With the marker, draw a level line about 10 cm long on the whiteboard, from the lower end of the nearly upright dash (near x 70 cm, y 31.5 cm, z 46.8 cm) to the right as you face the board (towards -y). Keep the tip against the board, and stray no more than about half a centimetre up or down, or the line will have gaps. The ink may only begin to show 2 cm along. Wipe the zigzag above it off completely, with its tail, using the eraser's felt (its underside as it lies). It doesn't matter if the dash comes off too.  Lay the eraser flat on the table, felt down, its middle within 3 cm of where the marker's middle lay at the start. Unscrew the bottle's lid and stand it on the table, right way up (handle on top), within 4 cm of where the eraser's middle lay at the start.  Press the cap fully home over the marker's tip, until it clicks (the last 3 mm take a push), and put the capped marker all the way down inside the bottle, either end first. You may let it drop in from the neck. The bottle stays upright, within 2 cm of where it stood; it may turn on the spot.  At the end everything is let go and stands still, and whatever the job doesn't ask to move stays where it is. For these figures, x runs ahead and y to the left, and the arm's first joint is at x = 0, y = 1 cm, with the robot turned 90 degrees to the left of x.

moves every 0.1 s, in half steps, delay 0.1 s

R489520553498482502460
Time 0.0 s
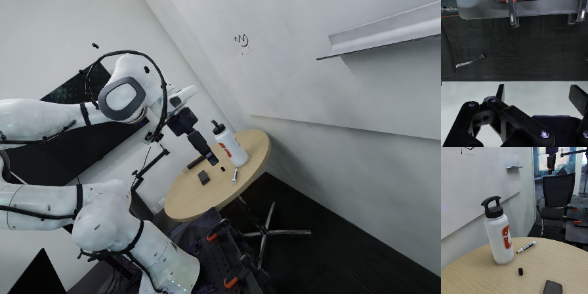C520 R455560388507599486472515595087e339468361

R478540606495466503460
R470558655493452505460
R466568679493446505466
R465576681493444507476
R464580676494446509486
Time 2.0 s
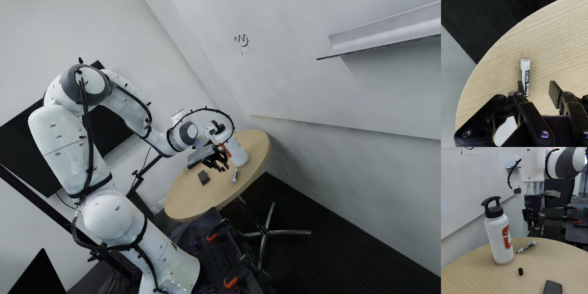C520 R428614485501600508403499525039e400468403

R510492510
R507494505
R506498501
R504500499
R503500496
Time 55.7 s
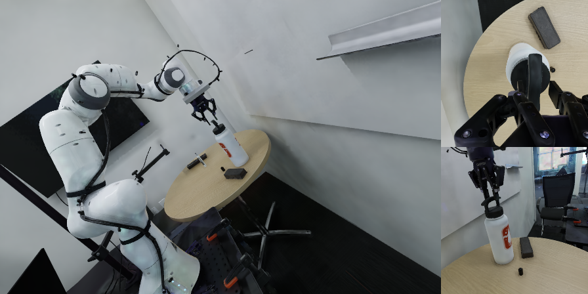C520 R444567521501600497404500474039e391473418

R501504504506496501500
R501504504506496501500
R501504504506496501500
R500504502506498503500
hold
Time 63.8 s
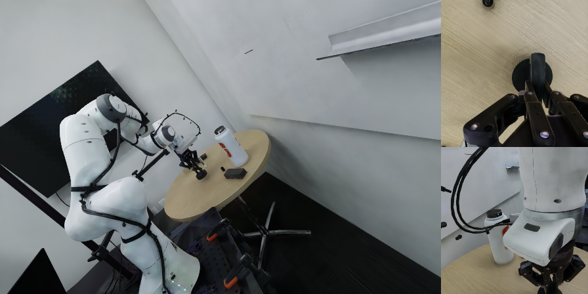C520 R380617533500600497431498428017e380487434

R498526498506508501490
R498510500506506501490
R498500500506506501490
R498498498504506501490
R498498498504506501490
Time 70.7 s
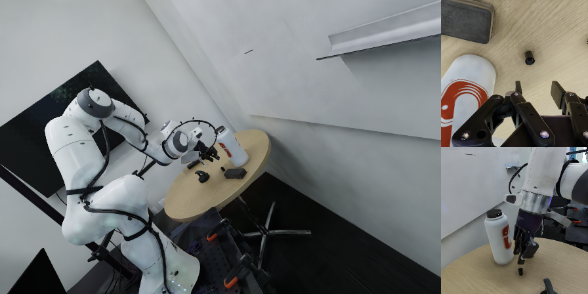C520 R414615527517594531413500549045e378481428

R502584498
R504592501
R505580505
R505566509
R502538511
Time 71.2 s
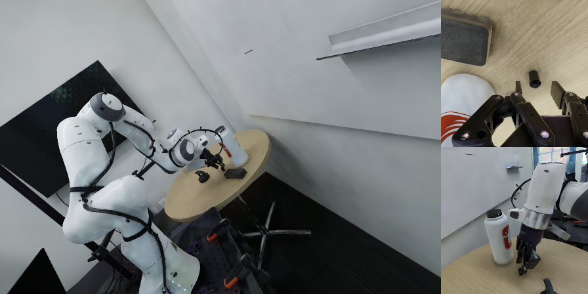C520 R414629525517594530412501548045e379487434

R502518511
R501502508
R499496506
R500494502
R500496500
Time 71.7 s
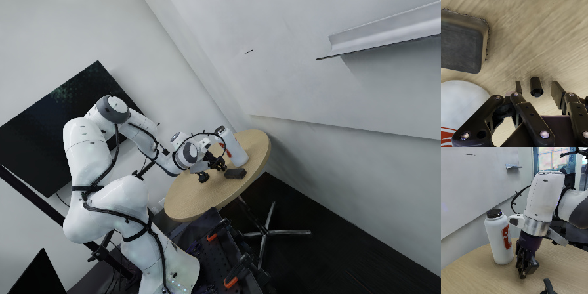C520 R415633527517594530412501548045e380491437

hold
hold
hold
hold
hold
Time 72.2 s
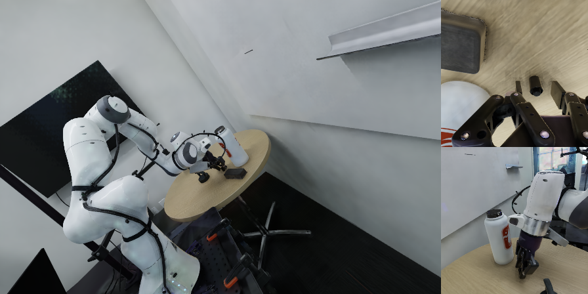C520 R415633527517594531413500549045e380491437

hold
hold
hold
hold
R498498498500500500460
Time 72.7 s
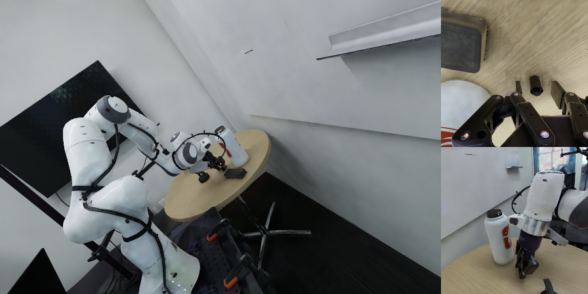C520 R415633527517594531413500549045e380491437

R498498498500500500460
R498498498500500500460
R498498498500500500468
R498498498500500500478
R498498498500500500482
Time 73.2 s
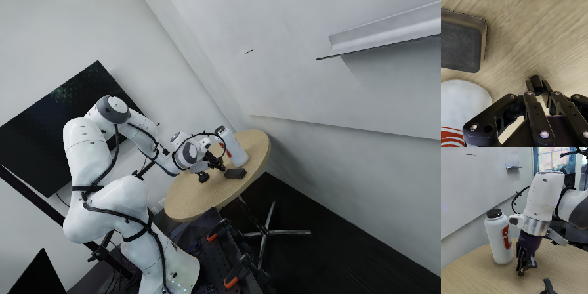C520 R415633527517594531413500549018e380491437

R498498498500500500482
R498498498500500500482
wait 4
R500464500
R500426500
R487402518498492502490
R474390532495486505490
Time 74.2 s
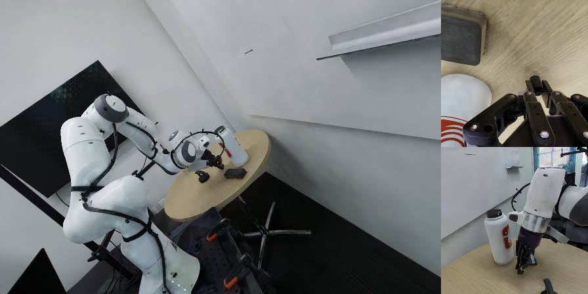C520 R414628528517593532412499548018e380488435

R450398567494476509490
R430412600496466511490
R417426628498458510490
R415438644499456508490
R414446650497454504490
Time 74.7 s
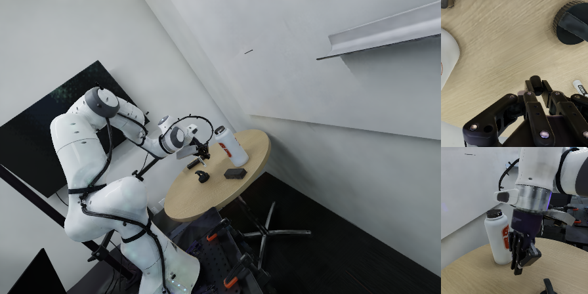C520 R402608542506593535405494531018e381481429

R411452655498454500490
R411458653499446494490
R414462650498440486490
R441494620498450486490
R466520594498464487490
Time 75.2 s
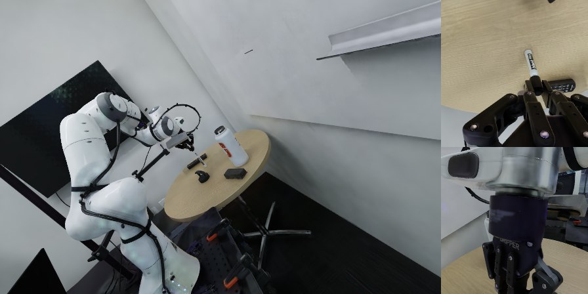C520 R381593565494593536400495497018e381487434

R494554562498480489490
R507576540495490491490
R512566526495496493490
R512548522497498495490e511544528
R511526520e511532520
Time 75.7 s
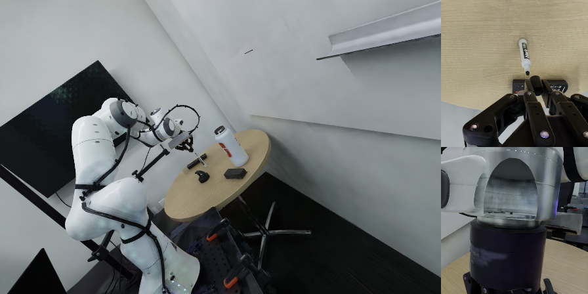C520 R377599573493593535401498485018e381495440

R511516518
R513514516
R514516515
R512518512
R507516507
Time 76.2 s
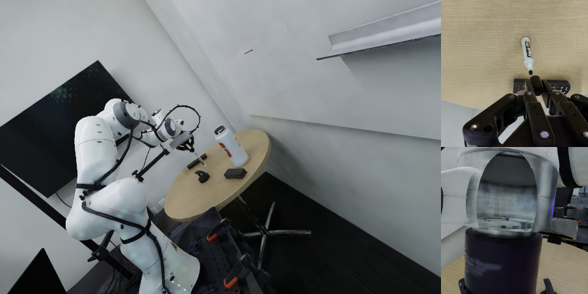C520 R378600574494593535401500484018e382497441

R501510504
hold
R498496500
R498494498
R501496496
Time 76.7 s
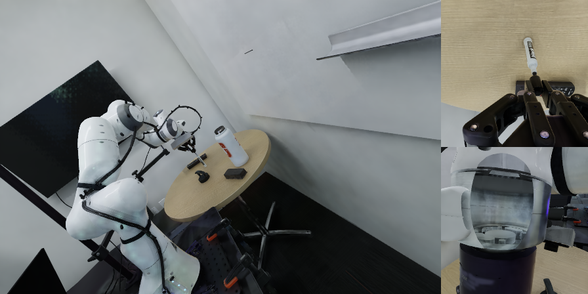C520 R379602576494594535401500485018e383500443

R501498494
R501498494
R499498494
R499498494
R499498494
R499498494
R499506494
R499512492
R499518492
R499522494
R500526498
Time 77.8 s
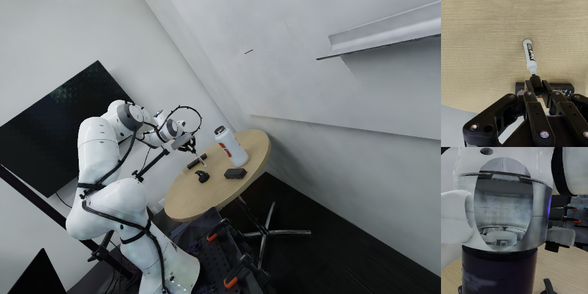C520 R379603575494594534401499485018e383500443

R500528502
R501532504
R501536506
R500538510
R502538513506500499490
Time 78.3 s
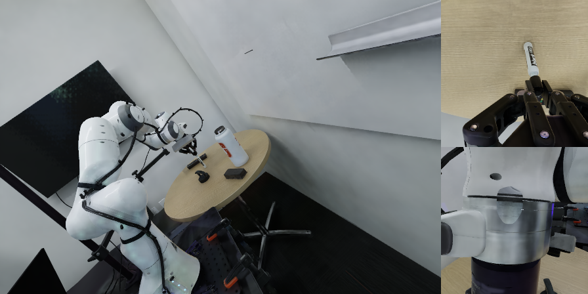C520 R378607573494595532401499485018e383500443

R502530513506500499490
R502522513
R502518513
R502518511
R502518511
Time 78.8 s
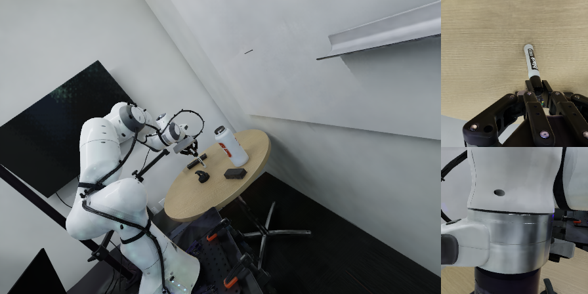C520 R378609573494594532401499485018e383502444

R502518511
R501518508
R501518506
R500518502
R500518500
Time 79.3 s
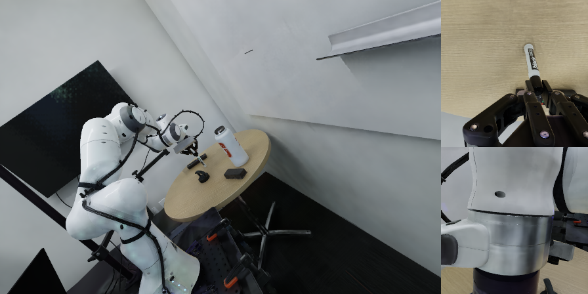C520 R378609575494594535401499485018e383502444

R500518500
R500518500
R500518500
R500518500
R500518500
R500518498
R500518498
R500486498
R500456498
R505426495498498498490
R510396491496496497490
R533374473492484497490
R557362453487474496490
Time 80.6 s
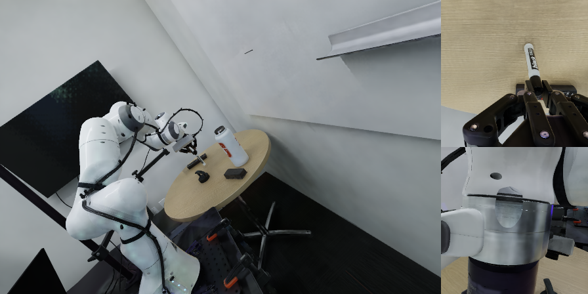C520 R379604575494593536401500484018e384500443

R589362428482458497490
R607366407480448499490
R612368391482440501490
R605368384485438506490
R590366379490438509490
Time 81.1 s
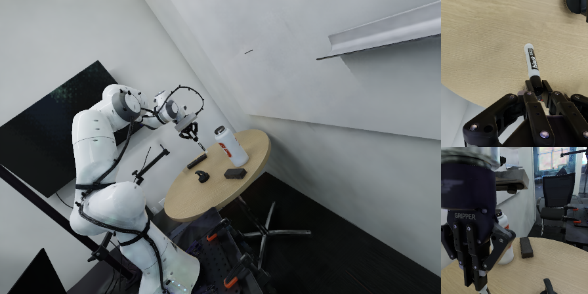C520 R399584565491597524409502459018e392489434

R580362378494438509490
R576362377500440510490
R576362377504440513490
R578366377508442514490
R579370380512446514490
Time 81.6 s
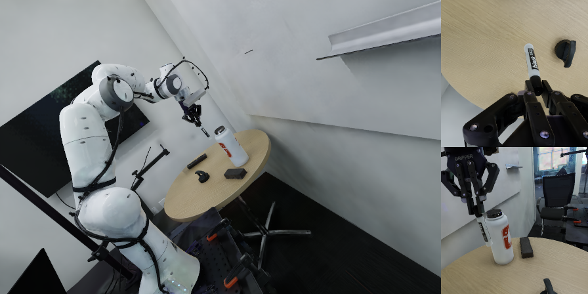C520 R421563547481597517429498430018e401479421

R576390387512454512490
R569408394512460512490
R561440403510468510490
R554466410509476510490
R525478437505484507490
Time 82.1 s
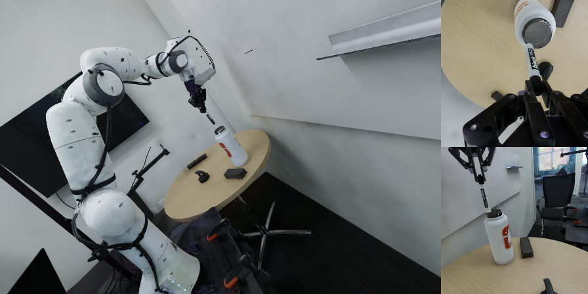C520 R441549528473595516447500415018e405473411

R499478459503490507490
R477474478503492505490
R468468486503494505490
R470468487503494505490
R471468489503494505490
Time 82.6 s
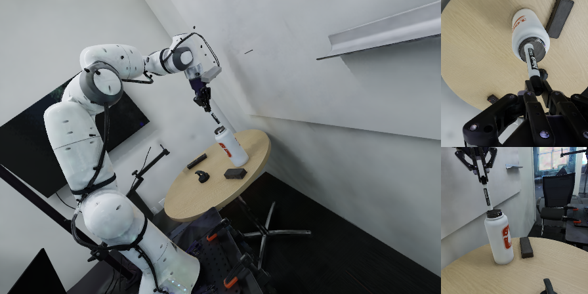C520 R446550523471595516450499413018e407473409

R478472488503496505490
R485480491
R493492493
hold
R504506499
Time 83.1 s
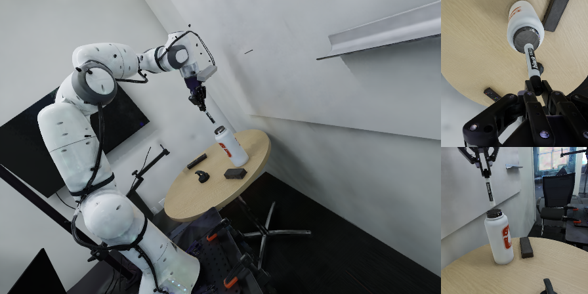C520 R442546522469594517452500412018e405471406

R506506501
R506502503
R505500505
R503500507
R503500507
R503500507
R503500507
R503500507
R505518507
R507536507
R509554510
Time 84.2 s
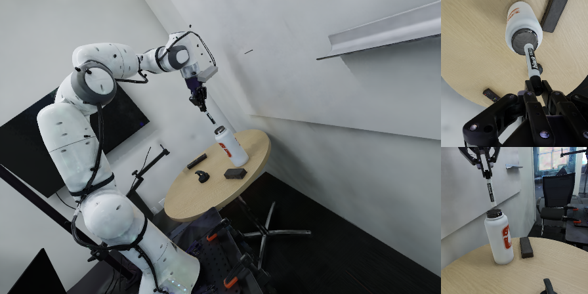C520 R443547521469594516452499412018e405471407

R509568508
R507582505
R504590503
R502594500
R498594498
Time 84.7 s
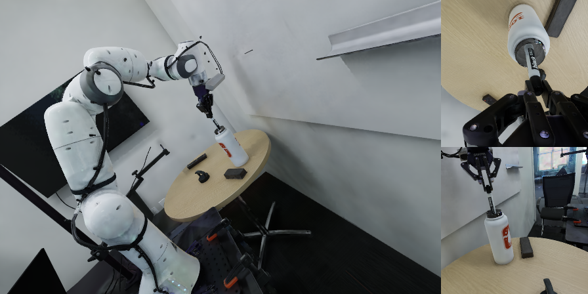C520 R444560522468593516452499412018e407473409

R498580498
R496566499
R496540499
R496520501
R494506501
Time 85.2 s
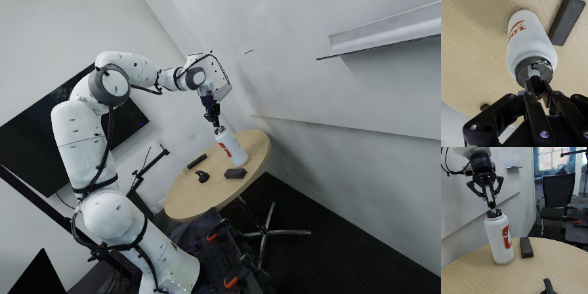C520 R445573522468593516452498412018e410476411

R494502501
R494500501
R494502501
R494500499
R494500497
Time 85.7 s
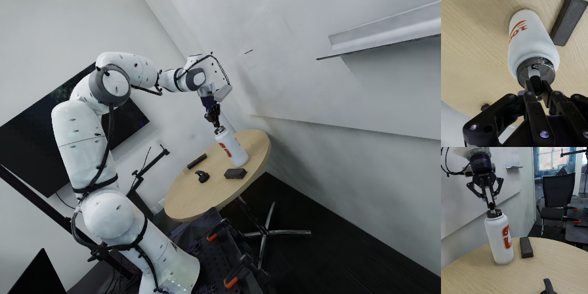C520 R444573523468593517452499412018e410476411

R497498493
R499496494
R501496494
R503498496
hold
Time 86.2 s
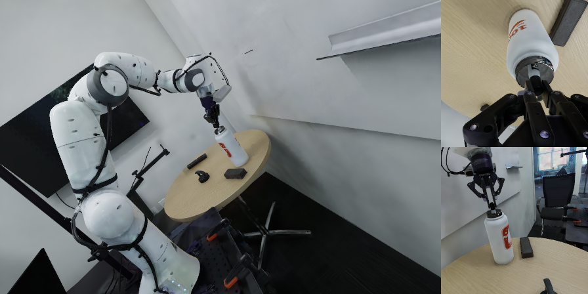C520 R444573522469594517452500412018e409475411

hold
hold
hold
R500500502500498500527
R500500502500500500527
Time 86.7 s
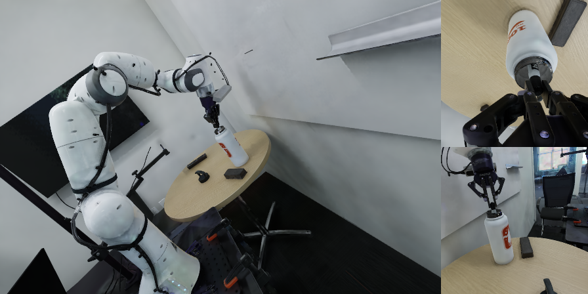C520 R444573522469594517452500412018e409475411

R500500502500500500527
R502500502500500500519
R502500502500500500509
hold
hold
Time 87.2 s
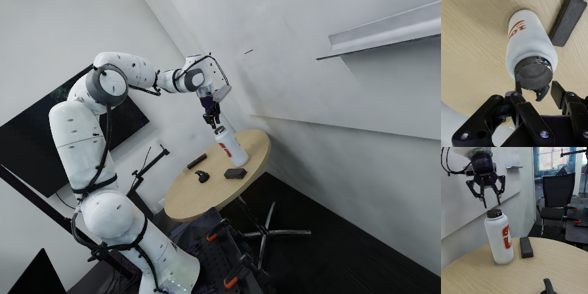C520 R444573522469594517452500412045e409475411

hold
hold
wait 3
R494472501497500493500
R487442502494500489500
R468420499484500473500
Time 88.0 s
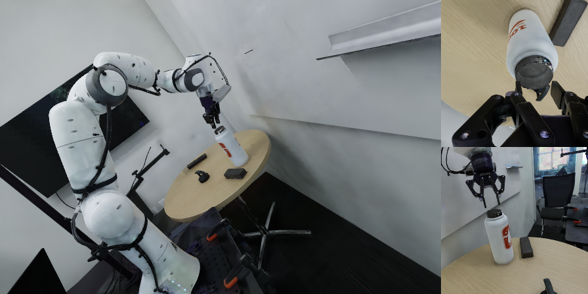C520 R444572523470594517452500412045e408474411

R451406490475500457500
R428406484463502441500
R412410481457504428500
R436438481467504446500
R470464485481506466500
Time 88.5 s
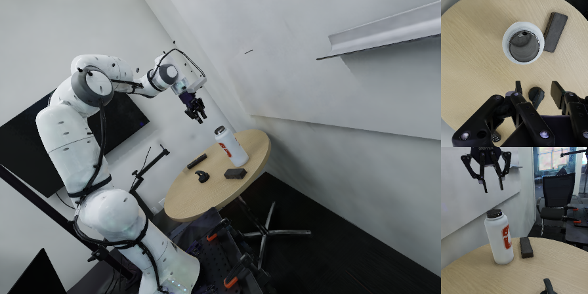C520 R431557524499600502455501411045e397470410

R509488481491506484500
R536500480493508493500
R534504479493506495500
R521502483492504497500
R508502491494504497500
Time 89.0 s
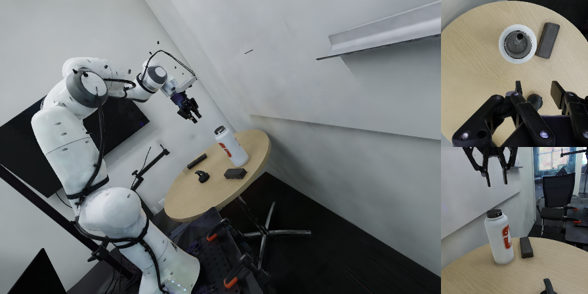C520 R430554522508600497453501412045e393469410

hold
hold
R497500506
R497500506
R497500504
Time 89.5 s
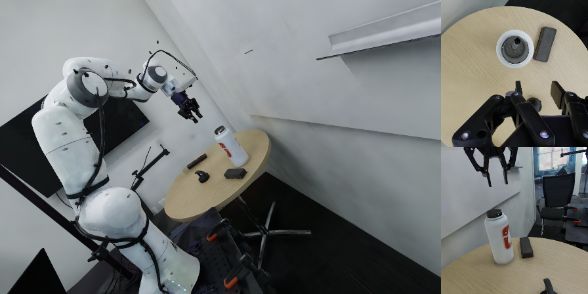C520 R430554521509599495452500412045e393469410

hold
hold
hold
hold
hold
hold
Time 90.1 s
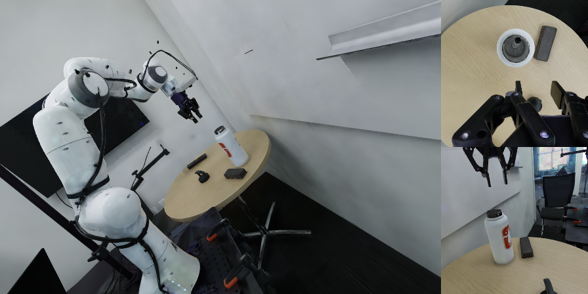C520 R430554522509599495452500412045e394469410

hold
hold
hold
hold
hold
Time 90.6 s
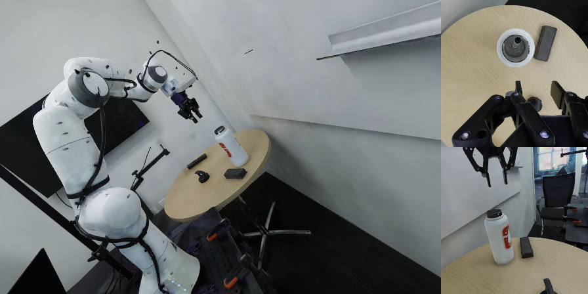C520 R430554522509599495452500412045e394469410

hold
hold
hold
hold
hold
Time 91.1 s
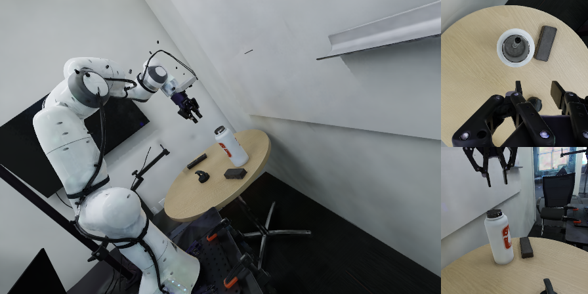C520 R430554522509599495452500412045e394469410

done
